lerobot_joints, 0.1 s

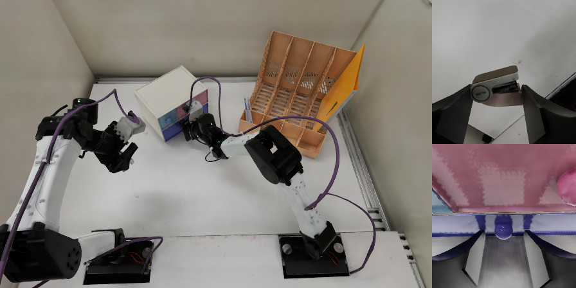R joints 41 138 85 36 3 1, 482 105 31, 75 59 -30, 62 -79 -1, 50. L joints 2 73 72 -71 19 50, 244 287 193, 30 -33 -90, -77 -64 -3, 62. Camera -109 11 856, 52 -2 -86, -2 -100 1
{"right_j1.pos": 40.7, "right_j2.pos": 138.5, "right_j3.pos": 85.0, "right_j4.pos": 35.8, "right_j5.pos": 2.8, "right_j6.pos": 0.9, "right_grip.pos": 54, "left_j1.pos": 2.2, "left_j2.pos": 73.0, "left_j3.pos": 72.1, "left_j4.pos": -71.1, "left_j5.pos": 19.3, "left_j6.pos": 50.0, "left_grip.pos": 66}

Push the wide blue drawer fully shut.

{"right_j1.pos": 42.2, "right_j2.pos": 130.8, "right_j3.pos": 74.5, "right_j4.pos": 37.7, "right_j5.pos": 5.5, "right_j6.pos": 2.2, "right_grip.pos": 54, "left_j1.pos": 2.5, "left_j2.pos": 72.8, "left_j3.pos": 73.5, "left_j4.pos": -73.1, "left_j5.pos": 21.5, "left_j6.pos": 50.6, "left_grip.pos": 23}
